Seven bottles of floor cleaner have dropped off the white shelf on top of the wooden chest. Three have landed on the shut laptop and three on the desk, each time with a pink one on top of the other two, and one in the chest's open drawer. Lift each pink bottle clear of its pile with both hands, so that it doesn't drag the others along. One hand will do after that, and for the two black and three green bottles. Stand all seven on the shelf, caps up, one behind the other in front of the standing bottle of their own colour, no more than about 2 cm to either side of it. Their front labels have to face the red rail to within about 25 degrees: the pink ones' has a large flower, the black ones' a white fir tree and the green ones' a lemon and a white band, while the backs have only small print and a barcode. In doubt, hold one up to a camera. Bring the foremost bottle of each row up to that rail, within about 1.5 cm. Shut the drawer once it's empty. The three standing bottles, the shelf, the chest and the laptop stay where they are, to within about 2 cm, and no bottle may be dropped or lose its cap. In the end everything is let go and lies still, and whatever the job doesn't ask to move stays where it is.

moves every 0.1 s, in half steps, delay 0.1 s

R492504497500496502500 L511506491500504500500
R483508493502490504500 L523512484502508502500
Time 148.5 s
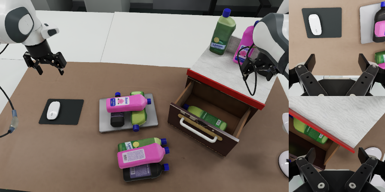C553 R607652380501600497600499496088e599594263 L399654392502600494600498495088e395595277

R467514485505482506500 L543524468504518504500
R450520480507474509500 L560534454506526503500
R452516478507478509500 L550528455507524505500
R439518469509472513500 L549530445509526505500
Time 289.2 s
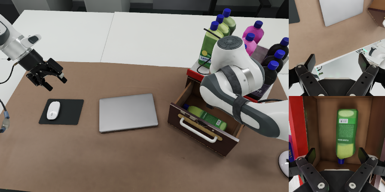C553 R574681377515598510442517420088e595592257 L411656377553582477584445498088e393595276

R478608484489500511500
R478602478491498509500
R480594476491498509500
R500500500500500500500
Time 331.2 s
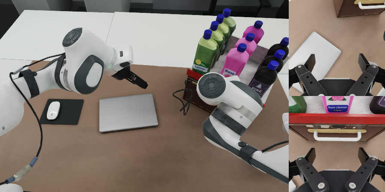C553 R572671375535580548581500442088e599591239 L492656383550583524567481428088e392594270

hold
hold
hold
hold
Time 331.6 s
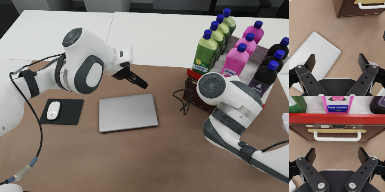C553 R572671375535580548581500442088e599591239 L492656383550583524567481428088e392594270

hold
hold
hold
hold
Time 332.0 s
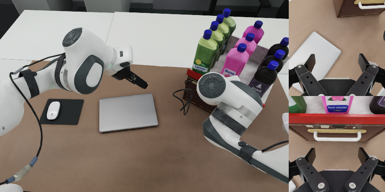C553 R572671375535580548581500442088e599591239 L492656383550583524567481428088e392594270

hold
hold
hold
hold
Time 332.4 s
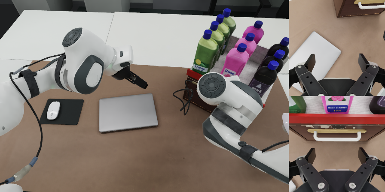C553 R572671375535580548581500442088e599591239 L492656383550583524567481428088e392594270

done
